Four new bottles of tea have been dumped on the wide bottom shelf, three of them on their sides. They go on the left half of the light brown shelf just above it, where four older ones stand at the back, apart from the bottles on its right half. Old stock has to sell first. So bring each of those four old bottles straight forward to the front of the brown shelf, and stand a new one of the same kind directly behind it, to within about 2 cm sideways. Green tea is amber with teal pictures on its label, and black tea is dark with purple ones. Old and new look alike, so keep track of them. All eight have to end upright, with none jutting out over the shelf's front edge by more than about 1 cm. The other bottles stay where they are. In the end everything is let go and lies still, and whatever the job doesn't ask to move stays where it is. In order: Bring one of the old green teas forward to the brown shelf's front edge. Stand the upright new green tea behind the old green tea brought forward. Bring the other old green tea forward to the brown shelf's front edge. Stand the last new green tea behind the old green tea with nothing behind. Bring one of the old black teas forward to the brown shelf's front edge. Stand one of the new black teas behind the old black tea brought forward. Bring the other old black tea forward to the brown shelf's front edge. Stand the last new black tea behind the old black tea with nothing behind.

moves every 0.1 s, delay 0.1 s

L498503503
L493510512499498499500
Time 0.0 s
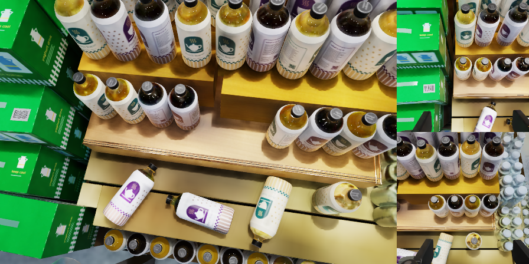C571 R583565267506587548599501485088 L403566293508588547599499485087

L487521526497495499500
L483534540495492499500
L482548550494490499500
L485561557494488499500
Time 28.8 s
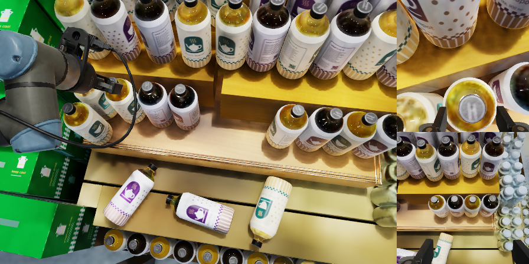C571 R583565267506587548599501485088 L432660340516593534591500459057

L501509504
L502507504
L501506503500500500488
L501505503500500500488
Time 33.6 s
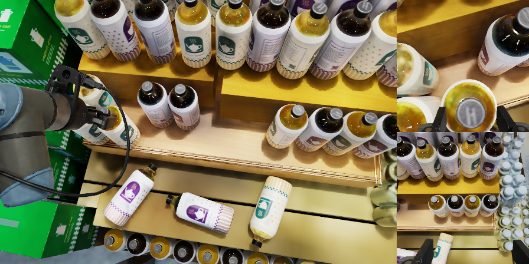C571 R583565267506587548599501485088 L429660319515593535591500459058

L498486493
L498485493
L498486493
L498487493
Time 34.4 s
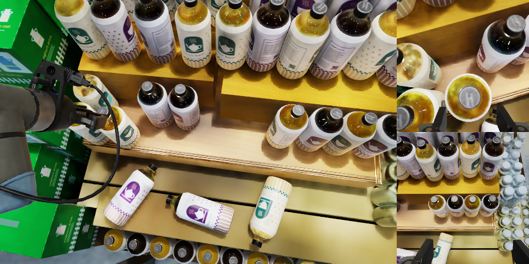C571 R583565267506587548599501485088 L428652316516593534591500459058

L500502499
L500502499
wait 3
L504502496500503501500
L516507487501511504500
L531514475502522508500
L544520463502531511500
L549523454502538512500
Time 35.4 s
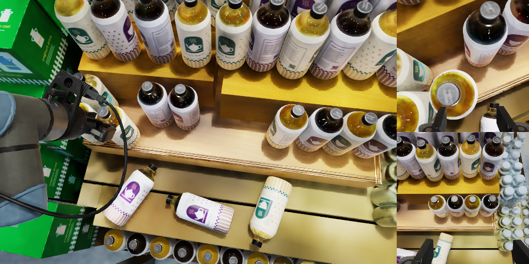C571 R583565267506587548599501485088 L437657308516593532579508440058

L549524447503541513500
L544522445503541512500
L536519447503536512500
L526515457503529509500
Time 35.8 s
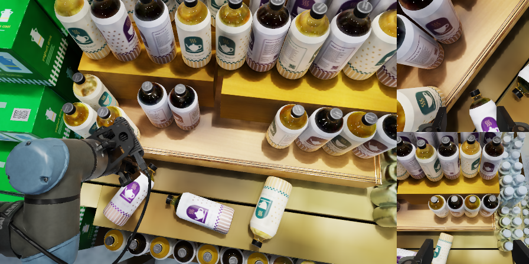C571 R583565267506587548599501485088 L453665288516595527538519409058

L516509472502519506500
L507504488501509502500
L502500497
hold
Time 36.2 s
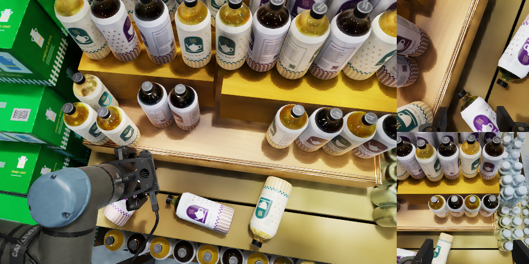C571 R583565267506587548599501485088 L457667281516595526521523405058

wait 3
L502501501500502501500
L509503501501507503500
L519506501502516505500
L530510500503524507500
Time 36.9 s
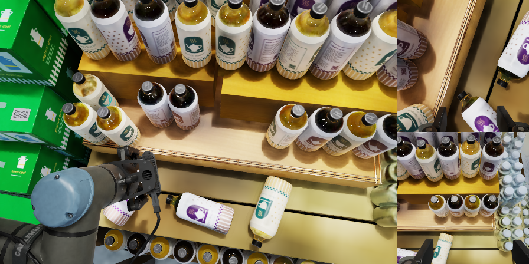C571 R583565267506587548599501485088 L460668281515595526513524404058

L540515498503532509500
L550520495504538511500
L558525489505543513500
L564530483506547514500
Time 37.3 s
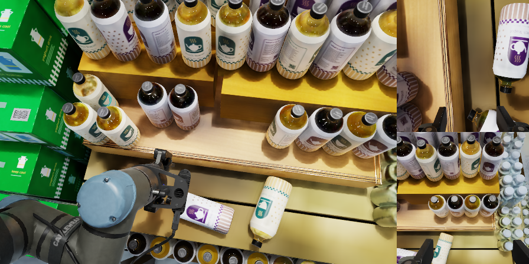C571 R583565267506587548599501485088 L477675279514596524466527410058

L568535475507549515500
L570539467508551514500
L570543458508552514500
L567545451508551514500
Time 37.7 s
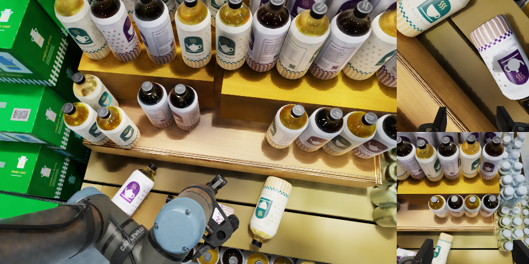C571 R583565267506587548599501485088 L502689267512596525415523453058

L561546445509549514500
L553545442509545512500
L544543443508542511500
L535538447507536510500
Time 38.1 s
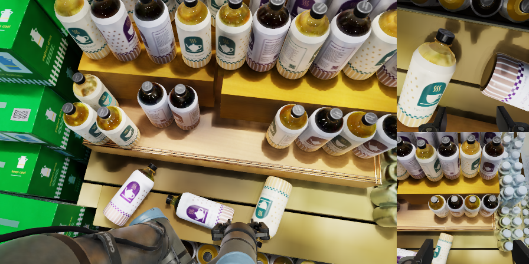C571 R583565267506587548599501485088 L523705246513595528401510512058

L526532454507530508500
L518525464505522506500
L511516478503514503500
L505507490501506501500
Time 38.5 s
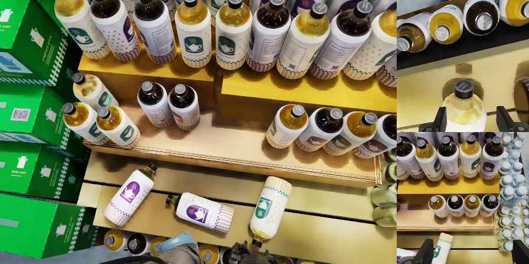C571 R583565267506587548599501485088 L530715232514594530409500542058

L501502498
hold
hold
hold
L501506502500500501488
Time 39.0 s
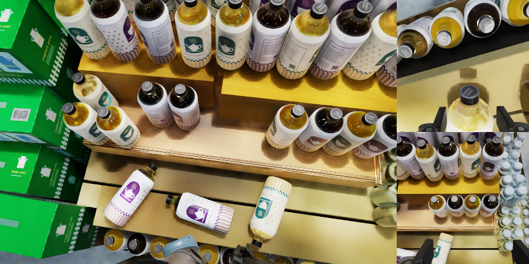C571 R583565267506587548599501485088 L530715231515594531410500543058

L502512504500500500488
L503516506500500500488
L502515506
L503515506
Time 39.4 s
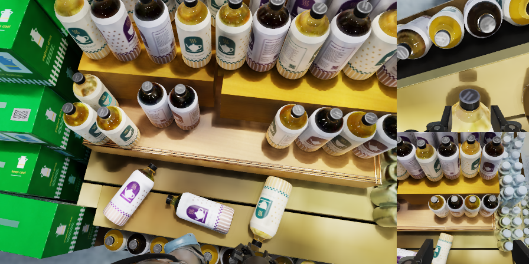C571 R583565267506587548599501485088 L531720233515594531410500543046

L503515506
L503511504
L502510504
L502512504
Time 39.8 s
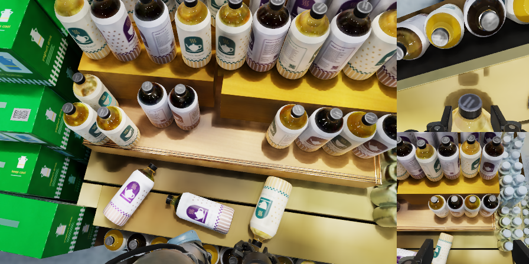C571 R583565267506587548599501485088 L532724234515594531410500543046

L503515506
L503515506
L503515506
L503515506
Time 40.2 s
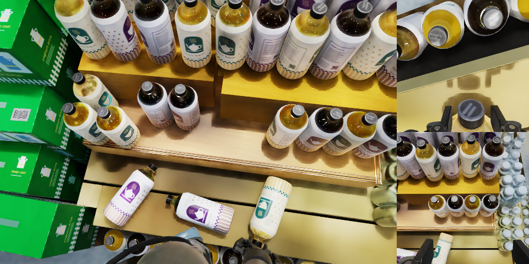C571 R583565267506587548599501485088 L532730236515594531410500543046

L503510504
L502507503
L501505501
L501505501500500500460
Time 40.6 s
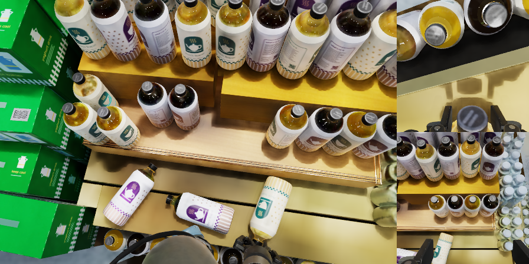C571 R583565267506587548599501485088 L533733237515594530410500543046

L501503501500500500460
L501501501500500500460
L500499501500500500469
L501493501500500500468
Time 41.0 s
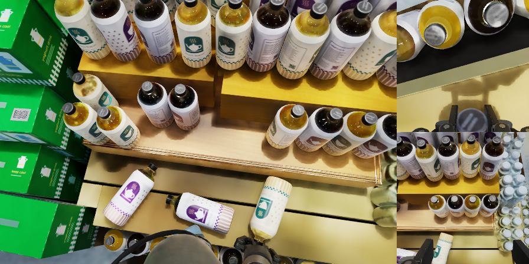C571 R583565267506587548599501485088 L533733237515594530410500543032

L501487502500500500468
L502482502
L502482503
L502482502
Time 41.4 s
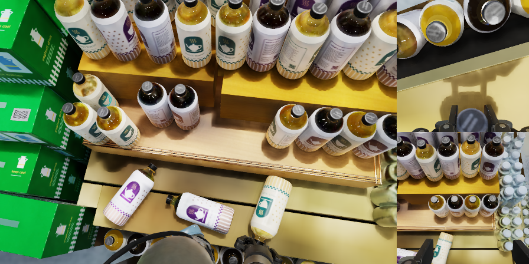C571 R583565267506587548599501485088 L533729238514594530410500543032

L501482503
L501488502
L501488502
L502486501
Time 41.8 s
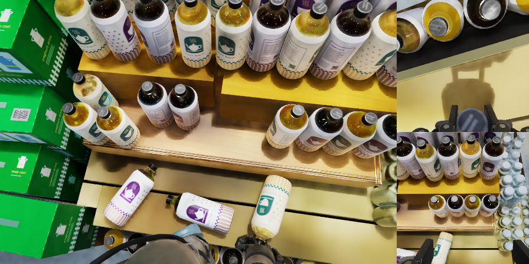C571 R583565267506587548599501485088 L533724238514594530410500543032

L502481502
L502482502
L501482503
L502482502
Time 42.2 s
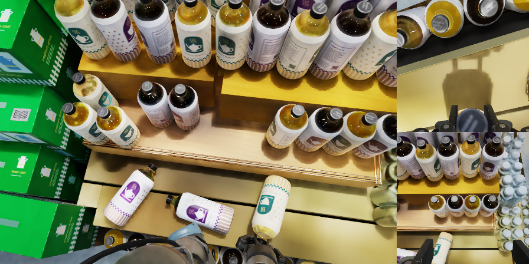C571 R583565267506587548599501485088 L534718239514594530410500543032

L502487502
L502488501
L501486502
L501482502
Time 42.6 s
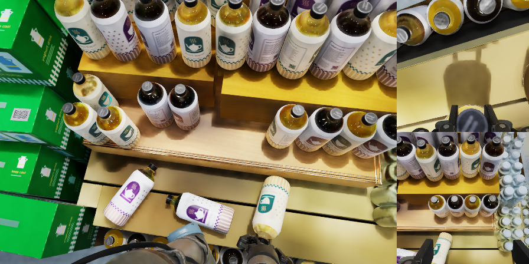C571 R583565267506587548599501485088 L534714239514594530410500543032

L501482502
L502482502
L502482503
L502487502
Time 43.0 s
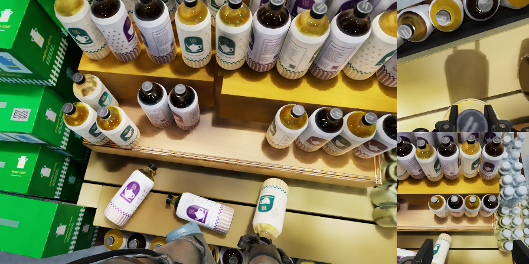C571 R583565267506587548599501485088 L534708240514594530410500543032

L501487502
L501485502
L502481502
L502482502
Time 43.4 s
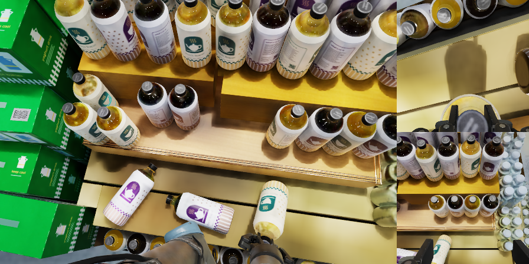C571 R583565267506587548599501485088 L534703240514594530410500543032

L502482502
L501482502
L502487502
L502488504495500502490
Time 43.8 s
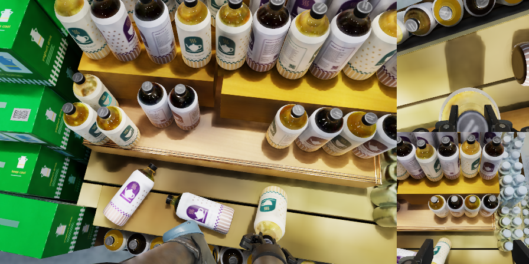C571 R583565267506587548599501485088 L535697241514594530410500543032

L503488506490500505490
L504487506489499505490
L505487506488500505490
L504487507486500506490
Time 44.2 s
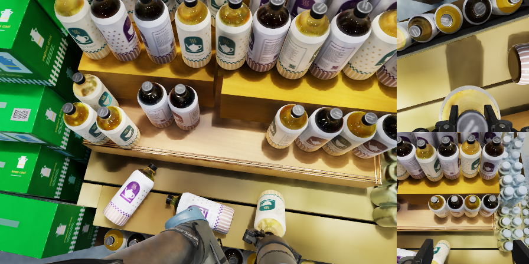C571 R583565267506587548599501485088 L535694242508598518410499543032

L505486509483500507490
L505488508483500507490
L505491508483500507490
L505492508483500507490
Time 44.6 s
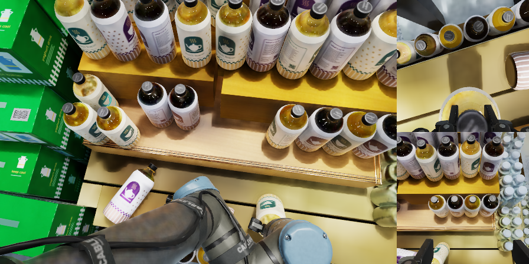C571 R583565267506587548599501485088 L537690245498600496410500543032

L504494508483500508490
L504495507484500508490
L503497505490500505490
L503497505491500504490
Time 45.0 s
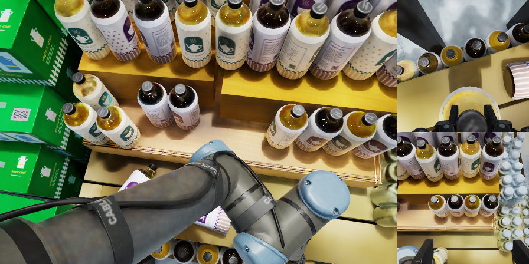C571 R583565267506587548599501485088 L538689248488597477410499543032

L502496505490500504490
L503495506489500505490
L502491503493500503490
L502487502
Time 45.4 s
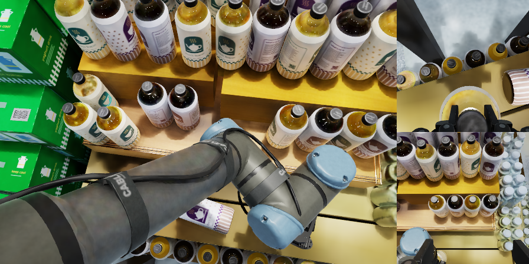C571 R583565267506587548599501485088 L539687249483593466410499543031

L501483501
L502482502
L501487501
L502493501
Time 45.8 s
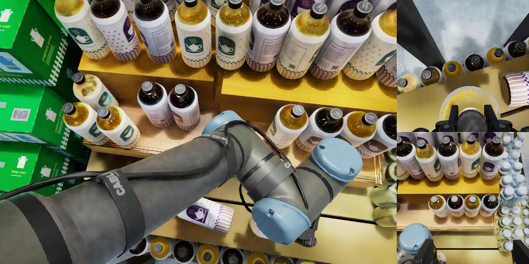C571 R583565267506587548599501485088 L538683249483592465410500543031

L501497501
L501498501
L501498501
L501498501
L501498501
L501498501
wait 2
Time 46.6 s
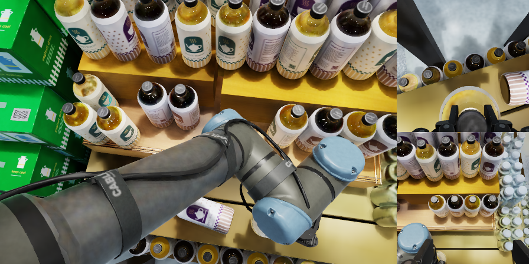C571 R583565267506587548599501485088 L539682249483592466410500543031

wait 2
L499498502501498500490
L495491507501494500490
L488481515502488500490
L481470522502482500490
L473461527503477500490
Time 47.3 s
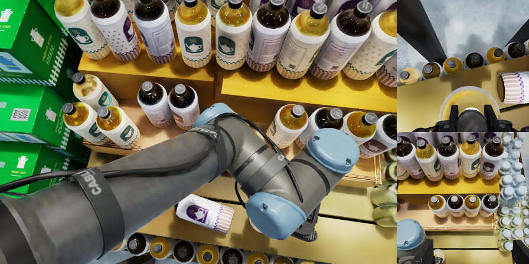C571 R583565267506587548599501485088 L535676254488593466405499531031

L467454531504472501490
L459450533504467501490
L453447533504463501490
L447445530503459500490
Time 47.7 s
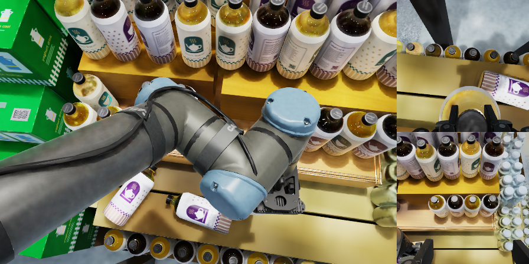C571 R583565267506587548599501485088 L522658266501595468400498492031

L444445526503457500490
L440447521502455500490
L438451516502455500490
L438456511501454499490
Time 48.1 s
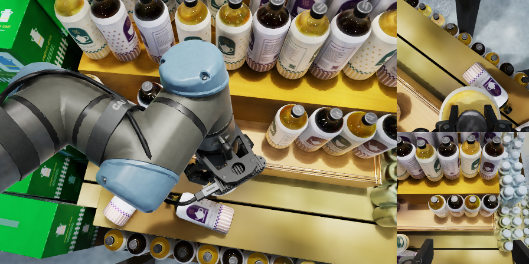C571 R583565267506587548599501485088 L500638275517596477420499440031

L440461505501454498490
L444467500500455498490
L448473496500456497490
L453479494499458497490
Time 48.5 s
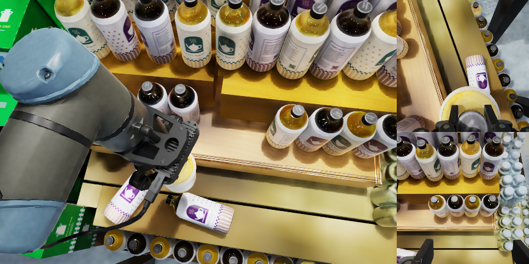C571 R583565267506587548599501485088 L479624276529595491466501406031

L457484493500461496490
L463488492499465496490
L469493491500469496490
L476496492499473497490
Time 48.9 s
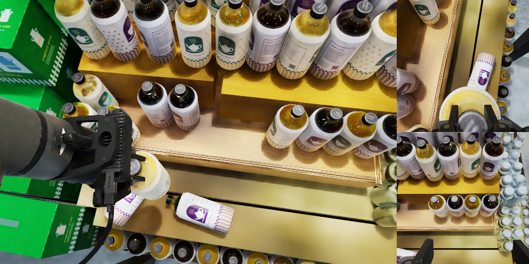C571 R583565267506587548599501485088 L464619274534594506512501401031

L481498494499478497490
L486499496500484498490
L492501497500490498490
L497501498500496499490
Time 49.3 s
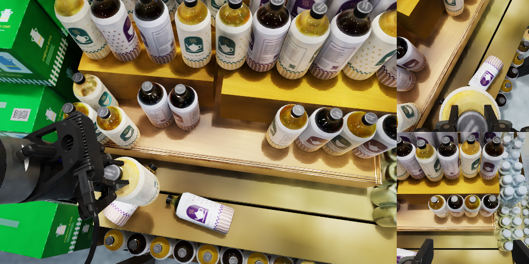C571 R583565267506587548599501485088 L459618272535593513535501406031

hold
hold
hold
hold
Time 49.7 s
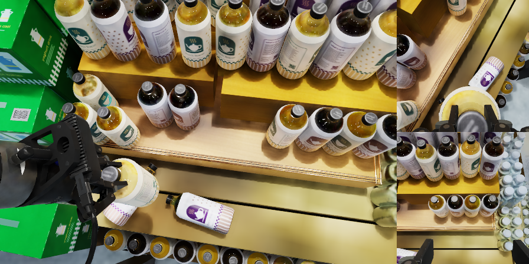C571 R583565267506587548599501485088 L458618272535593514535500406031

L499497508
L494487528
L486473557
L477465585
L469466603
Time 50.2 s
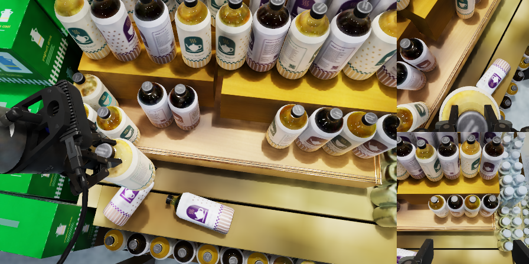C571 R583565267506587548599501485088 L454611289535593514535500406031

L461473613
L456483611
L455493601
L461500581
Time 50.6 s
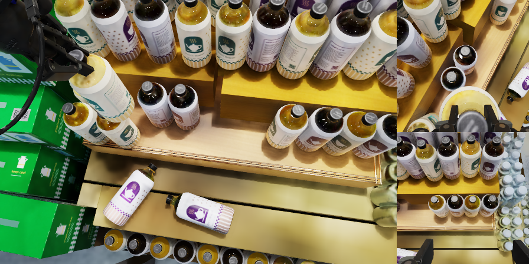C571 R583565267506587548599501485088 L440603330535593514535500406031

L473503552
L488503523
L497501505
hold
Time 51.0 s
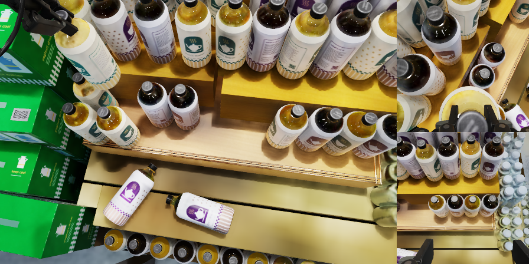C571 R583565267506587548599501485088 L433604343535593513535500406031

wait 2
L501506500
L502512500
L503517500
L504517500
L503517501
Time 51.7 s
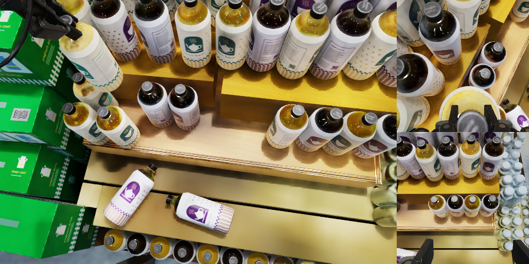C571 R583565267506587548599501485088 L434608343535593513535500406031

L503517501
L502512501
L501512500
L500513500
